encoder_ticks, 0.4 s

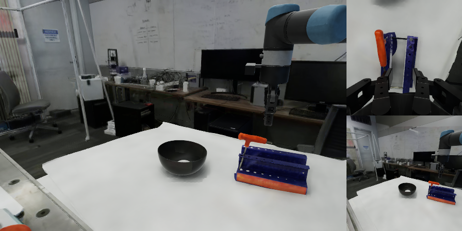R joints -202 -78 93 -105 -90 -48, 580 -82 195, 1 1 -100, 45 -90 0, 35. Camera 321 538 405, 71 -64 -31, -67 -74 -2
-245,1162,3104,850,1029,1502,35

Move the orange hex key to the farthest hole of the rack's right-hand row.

-159,1201,3046,869,1030,1553,36
